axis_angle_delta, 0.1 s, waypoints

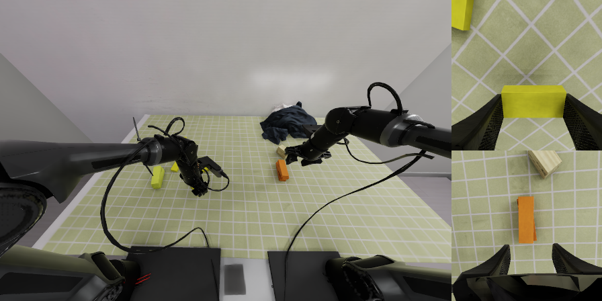R 313 -247 124, 22 5 -97, -8 -99 -7, 53. L 249 137 46, -1 0 -100, -73 -68 0, 58. Camera 16 28 504, 68 -1 -73, -1 -100 1

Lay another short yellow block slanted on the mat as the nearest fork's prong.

right position: 0.8 0.2 -0.9; rotation: -0.23 0.97 0.00 4.0; gripper: 5.3
left position: -0.7 -0.4 0.0; rotation: -0.08 0.00 1.00 4.7; gripper: 1.8
